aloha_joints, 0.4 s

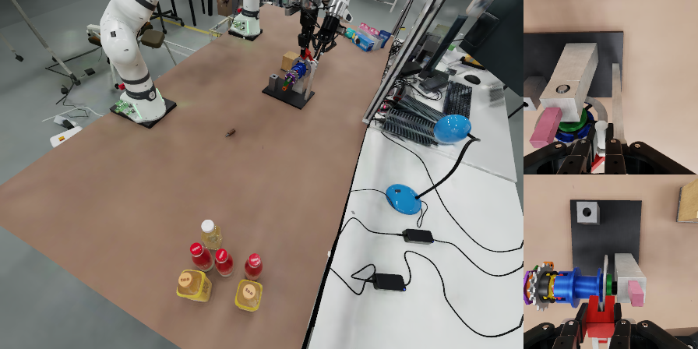R joints 49 42 -9 -61 3 107 -133, 568 -1 254, 9 0 -100, 8 100 1, 31. L joints -37 41 7 -75 -38 122 -95, 626 38 222, -6 -49 -87, 99 -12 0, 13. Camera 834 -1081 767, -20 53 -83, 89 44 6
[-0.645, 0.710, 0.127, -1.310, -0.656, 2.137, -1.664, 0.14, 0.858, 0.739, -0.152, -1.058, 0.050, 1.859, -2.317, 0.34]

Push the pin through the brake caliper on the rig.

[-0.647, 0.715, 0.126, -1.306, -0.664, 2.139, -1.663, 0.01, 0.858, 0.739, -0.152, -1.058, 0.050, 1.859, -2.317, 0.01]
